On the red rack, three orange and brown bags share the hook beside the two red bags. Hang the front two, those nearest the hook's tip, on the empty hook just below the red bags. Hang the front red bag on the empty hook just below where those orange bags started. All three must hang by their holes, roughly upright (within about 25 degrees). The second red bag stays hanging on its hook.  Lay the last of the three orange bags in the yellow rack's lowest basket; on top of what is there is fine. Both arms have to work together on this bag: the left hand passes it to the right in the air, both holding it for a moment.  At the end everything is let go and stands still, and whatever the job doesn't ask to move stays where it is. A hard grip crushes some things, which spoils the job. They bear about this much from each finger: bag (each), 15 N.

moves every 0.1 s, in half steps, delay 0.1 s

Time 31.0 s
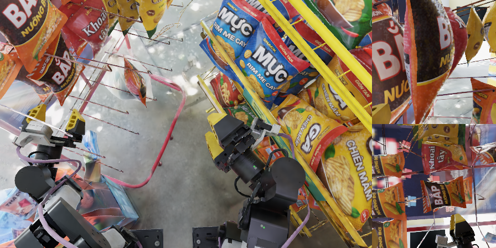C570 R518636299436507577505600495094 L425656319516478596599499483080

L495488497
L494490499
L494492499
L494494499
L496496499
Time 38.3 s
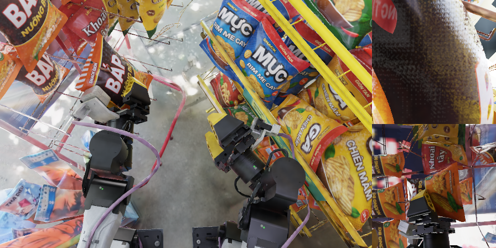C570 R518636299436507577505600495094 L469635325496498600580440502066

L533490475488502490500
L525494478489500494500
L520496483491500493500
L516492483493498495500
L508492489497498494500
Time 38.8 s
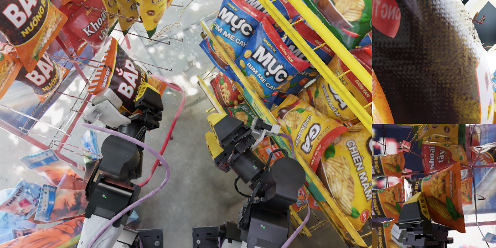C570 R518636299436507577505600495094 L476633321500505600578438503066

L508492489
L509490491
L512488488499500496500
L512486488
L509484491
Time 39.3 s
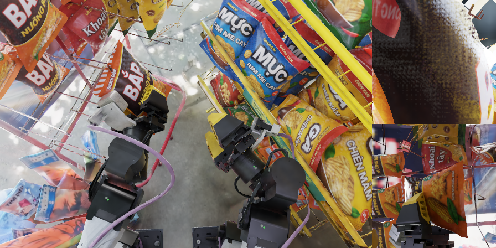C570 R518636299436507577505600495094 L479634320500507600578437504066

L503486493
L501486494
L503486495
L503486495
L503486495
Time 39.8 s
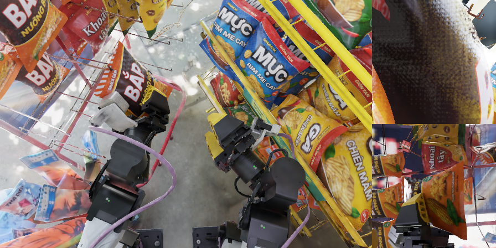C570 R518636299436507577505600495094 L480633319499507600577437505066

L503486495
L503488495
L502488498
L502490500
L500494500
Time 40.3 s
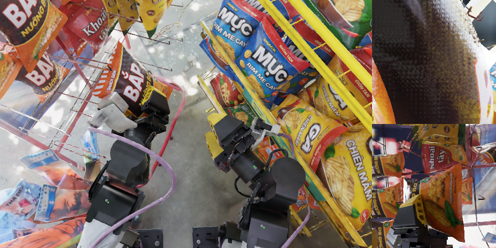C570 R518636299436507577505600495094 L480632319499507600576436505066

hold
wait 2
L502478500
L502456500498502500500
L502434500
L506432501
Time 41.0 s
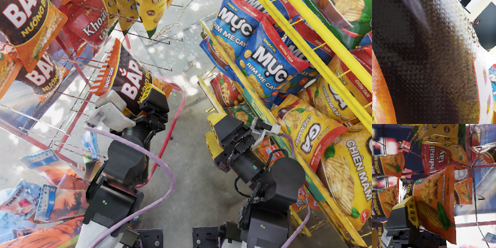C570 R518636299436507577505600495094 L480624318501504600576434502066

L508458499494502503500
L514488500487500506500
L535526493483500507500
L549544489483498507500
L546576499485494508500
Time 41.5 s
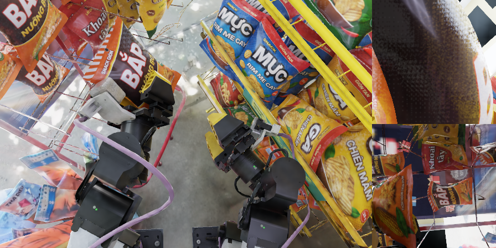C570 R518636299436507577505600495094 L485613316505501600575433496066

L531598516487488508500
L523618529489486508500
L512592527491488505500
L509578531496490503500
L503570536500490500500
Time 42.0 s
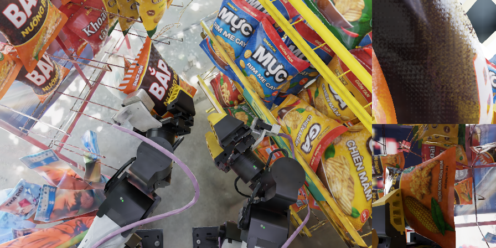C570 R518636299436507577505600495094 L494627317506506600578437500066

L506590544500490502500
L505582536497492505500
L503578536499492504500
L500572538500492502500
L499586547500490502500
